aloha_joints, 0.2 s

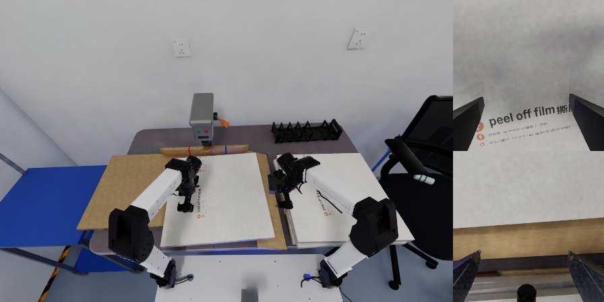R joints 23 92 74 -61 -12 -65, 285 -138 113, 5 28 -96, 100 -2 5, 88. L joints -18 88 72 -70 -6 -103, 276 230 115, 8 7 -99, 100 -7 7, 88. Camera -119 55 863, 67 2 -75, 0 -100 -3
[-0.306, 1.539, 1.259, -1.213, -0.100, -1.806, 1.00, 0.402, 1.611, 1.296, -1.071, -0.218, -1.136, 1.00]

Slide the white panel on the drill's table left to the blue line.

[-0.289, 1.585, 1.306, -1.260, -0.056, -1.844, 1.00, 0.429, 1.675, 1.362, -1.139, -0.197, -1.174, 1.00]
